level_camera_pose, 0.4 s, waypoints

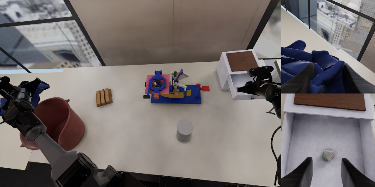R 399 699 417, 12 75 65, 99 -12 -4, 33. L -581 449 363, -58 35 73, 75 -11 65, 37. Camera 892, -16 84 52, 98 18 0
R600675354512575565599488496033 L355612341442535573575489565037

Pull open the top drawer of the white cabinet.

R602681359499577564600500501034 L347614331432538563566492575000
